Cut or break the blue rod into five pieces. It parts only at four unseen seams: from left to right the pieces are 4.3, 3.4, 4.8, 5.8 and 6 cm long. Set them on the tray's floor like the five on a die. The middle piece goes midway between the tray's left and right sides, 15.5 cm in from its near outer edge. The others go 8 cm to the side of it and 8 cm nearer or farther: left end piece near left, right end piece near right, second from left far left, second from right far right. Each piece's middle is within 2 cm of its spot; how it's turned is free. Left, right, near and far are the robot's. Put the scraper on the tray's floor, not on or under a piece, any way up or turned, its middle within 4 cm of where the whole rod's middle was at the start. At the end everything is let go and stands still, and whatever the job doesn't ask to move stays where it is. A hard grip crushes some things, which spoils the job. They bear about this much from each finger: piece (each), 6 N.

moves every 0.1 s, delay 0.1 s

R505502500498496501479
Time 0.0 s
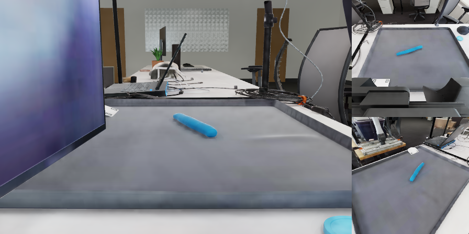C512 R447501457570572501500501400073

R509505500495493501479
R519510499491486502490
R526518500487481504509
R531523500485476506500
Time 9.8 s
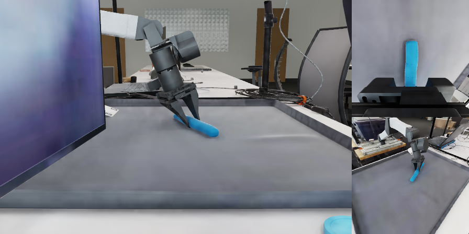C512 R517549456537593503587465535026

R499502500
R499502500
R499502500
R499502500501500501495
R499502500501500501495
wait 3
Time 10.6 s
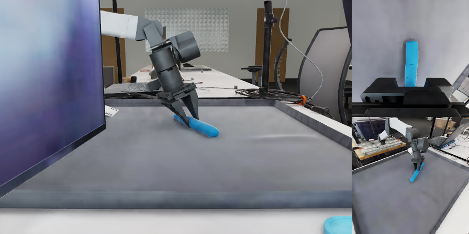C512 R517549456537593503587465535022

hold
R497486501500500499500
R496471501500500497500
R491457499500500497500
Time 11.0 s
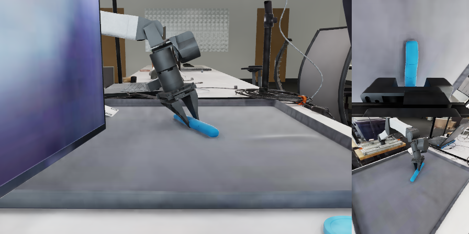C512 R517549456536593503587465535022

R486442498500500496500
R476436494500503497500
R468432491500506498500
R479433491499506494500
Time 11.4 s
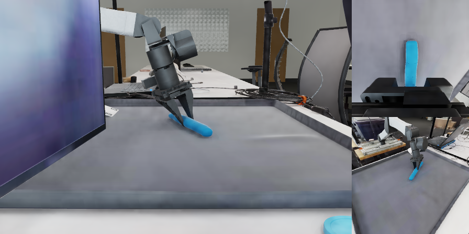C512 R511548456531595503589470535022

R478439487498510493500
R473449482498514494500
R476456483498513494500
R478458478496515493500
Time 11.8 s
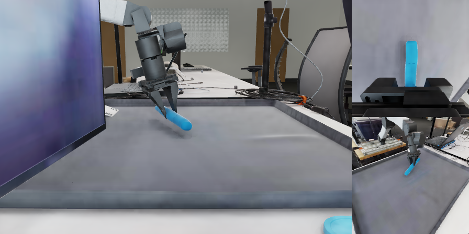C512 R500544455524597503592477531022

R478457474495517492500
R484454475495516491500
R482453473494517491500
R479454473494518491500
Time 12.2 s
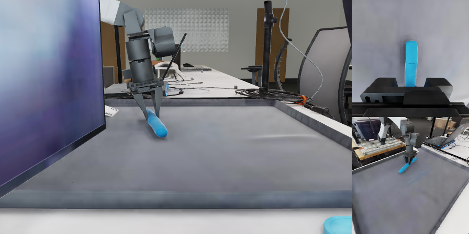C512 R490546452516599500596484523022

R480457476494516492500
R479463475494516493500
R480468475494516494500
R480470477494514494500
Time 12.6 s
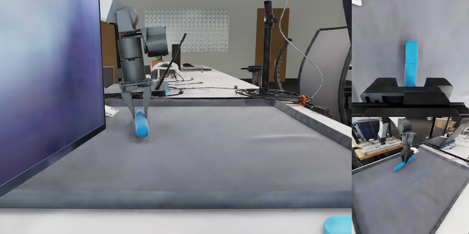C512 R481546447511599496599489511022

R490474478494512493500
R500476481494510492500
R506474483495508490500
R508477484495507490500
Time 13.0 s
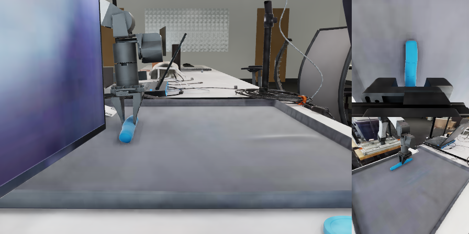C512 R475549444506600494600494504022

R510481484494506490500
R510482484494506490500
R509485485494506490500
R509488485494505491500
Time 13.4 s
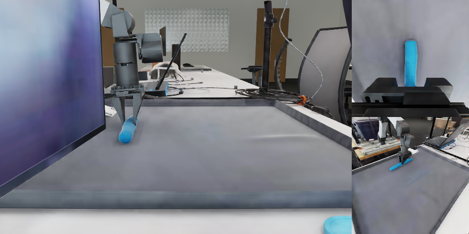C512 R476549444506600494600494503022

R509488485495505491500
R509489485495505491500
R509492485495505491500
R509492485495505491500
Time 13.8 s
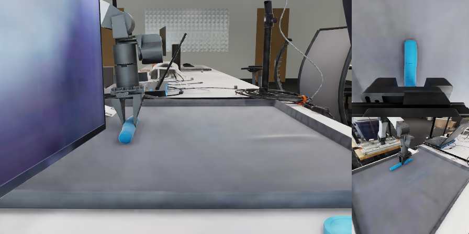C512 R476549444507600494600493503022

R509492486495505491500
R509490486495505491500
R508490486495505491500
R508489487496505492500
